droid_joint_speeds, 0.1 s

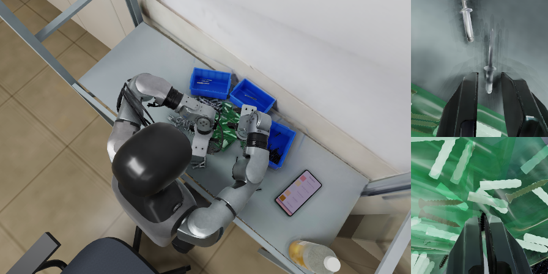R joints -93 -17 43 53 89 86 -27, 327 -38 13, 12 8 -99, 46 -89 -1, 2. L joints -101 50 -99 -12 -18 5 -65, 207 41 13, -24 -13 -96, -49 87 0, 16. Camera 30 -128 881, 23 20 -95, 67 -74 0

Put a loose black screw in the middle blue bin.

[0.00, 0.00, 0.00, 0.00, 0.00, 0.00, 0.00, 1.00, 0.00, 0.00, 0.00, 0.00, 0.00, 0.00, 0.00, 0.79]
